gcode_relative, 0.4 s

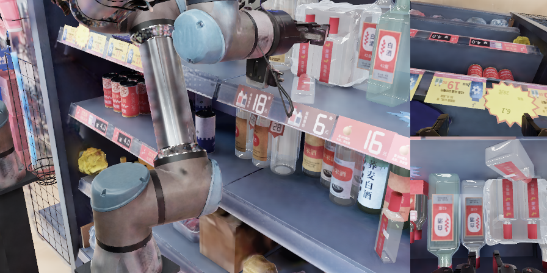R 307 -531 797, 99 -10 -8, 10 99 3, 23. L 368 361 730, 50 -2 -87, 0 100 -3, 88. Camera -454 -932 947, 68 61 -40, 67 -75 0

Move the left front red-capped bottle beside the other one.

T1 G91 G1 X6.8 Y6.1 Z-16.8 A0.1 B5.3 C5.3 S73.9
